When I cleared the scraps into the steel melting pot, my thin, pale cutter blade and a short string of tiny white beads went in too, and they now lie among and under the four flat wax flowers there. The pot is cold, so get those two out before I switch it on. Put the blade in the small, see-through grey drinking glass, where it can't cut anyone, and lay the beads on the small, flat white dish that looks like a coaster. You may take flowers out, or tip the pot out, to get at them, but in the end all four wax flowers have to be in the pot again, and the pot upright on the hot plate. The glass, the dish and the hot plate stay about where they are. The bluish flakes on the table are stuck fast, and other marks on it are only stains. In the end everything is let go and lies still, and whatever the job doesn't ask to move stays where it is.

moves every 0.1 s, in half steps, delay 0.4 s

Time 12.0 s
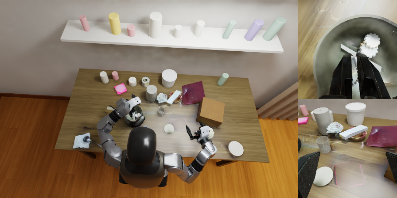C562 R571741336467526591594507533082e559748267 L484760364535591521550500413003e446724325

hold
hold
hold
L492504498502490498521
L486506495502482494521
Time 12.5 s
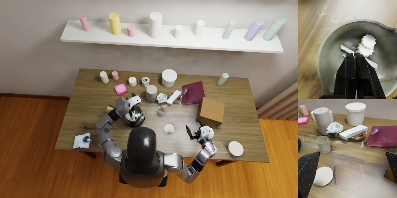C562 R571741336467526591594507533082e559748267 L484758364536591520549500413000e446722325

L482506495506476492514
L480502497508474492500
L478502499508474494500
L482502495506476492500
L495500490502486492500
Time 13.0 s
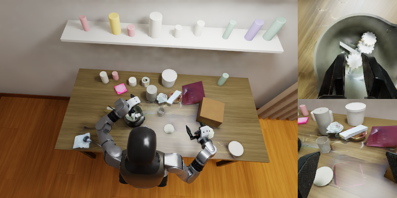C562 R571741336467526591594507533082e559748267 L483759362536591522554498416019e444724324

L509500485498496492500
L506500496
hold
hold
hold
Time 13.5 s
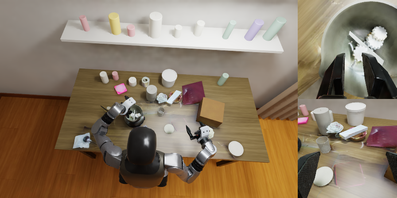C562 R571741336467526591594507533082e559748267 L478760362536588532567500425020e439725321

hold
hold
L505514510494500502493
L511528521488500507493
L511530521486498509495
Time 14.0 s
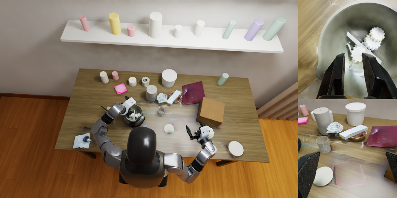C562 R571741336467526591594507533082e559748267 L479760362536588532567499426020e440725321

L503526516489494511500
L498522508491494511500
L500516508493494510500
L498514506495494510500
L498514504495494510500e515484511
L498514504497496510500e511482509
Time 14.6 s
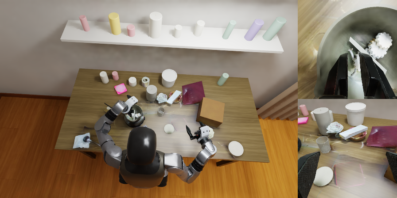C562 R571741336467526591594507533082e559748267 L481765365532591526568496427013e444723324

L504514500494498506500
L502512500
L504504500
L504498502
L506496502
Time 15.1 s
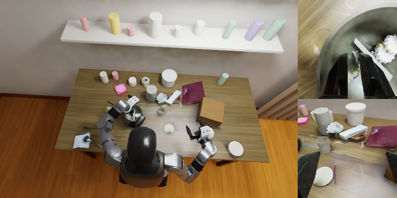C562 R571741336467526591594507533082e559748267 L480768366525594523572498431013e447721326

L504496502
L504496502
hold
hold
hold
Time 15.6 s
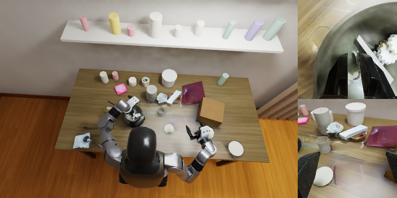C562 R571741336467526591594507533082e559748267 L480770366523595521572498431013e448721326

hold
hold
L500500500500500500495
L500500498500500500495
L500500500500500500494
L500500498500500500495
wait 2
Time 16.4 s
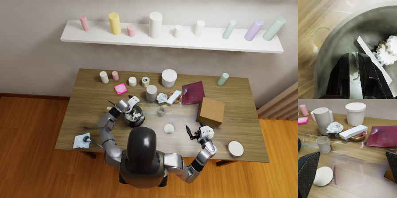C562 R571741336467526591594507533082e559748267 L480769366523595522572498431008e448721327

hold
hold
hold
L498500500500500502519
L498500502502502506519
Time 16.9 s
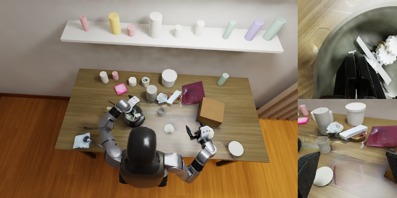C562 R571741336467526591594507533082e559748267 L480769366523595522572498431000e448721327

L498502502502502504512
hold
L500506502
L498514500
L498512500e496496498
L500504502e496492500
hold
